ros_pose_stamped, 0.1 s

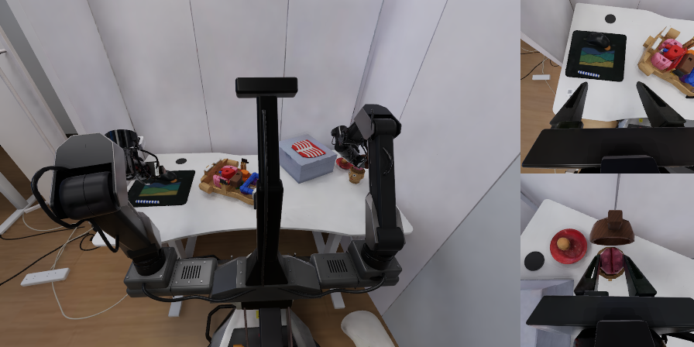R 442 -453 102, 30 -67 -67, -91 -41 0, 38. L 235 381 224, 75 11 -66, 15 -99 1, 81. Camera -367 25 673, 79 -2 -61, -3 -100 0
right_pose: {position: {x: 0.4420, y: -0.4525, z: 0.1018}, orientation: {x: 0.769, y: -0.495, z: 0.339, w: 0.220}}
right_gripper: {position: 0.0378}
left_pose: {position: {x: 0.2348, y: 0.3812, z: 0.2238}, orientation: {x: -0.907, y: -0.070, z: -0.414, w: 0.029}}
left_gripper: {position: 0.0812}

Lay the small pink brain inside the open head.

right_pose: {position: {x: 0.4423, y: -0.4525, z: 0.1018}, orientation: {x: 0.769, y: -0.495, z: 0.339, w: 0.220}}
right_gripper: {position: 0.0261}
left_pose: {position: {x: 0.2348, y: 0.3811, z: 0.2238}, orientation: {x: -0.907, y: -0.070, z: -0.414, w: 0.029}}
left_gripper: {position: 0.0823}
